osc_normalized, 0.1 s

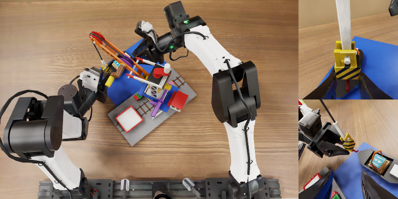R 420 73 145, -19 89 -42, 90 -2 -44, 36. L 387 184 80, 85 -45 -26, -47 -89 1, 26. Camera 29 21 890, 31 1 -95, -1 -100 -1

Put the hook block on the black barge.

[0.000, 0.000, 0.000, 0.000, 0.000, 0.000, 0.22, 0.000, 0.000, 0.000, 0.000, 0.000, 0.000, 1.00]
